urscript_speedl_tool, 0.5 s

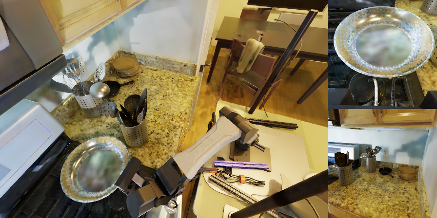R -109 634 173, -71 60 37, 44 -3 90, 36. Camera 704, 0 75 67, 100 0 0

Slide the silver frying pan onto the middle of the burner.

speedl(in_tool([-0.018, 0.067, -0.032, 0.58, 0.00, -0.36]), a=5)
rq_move(255)
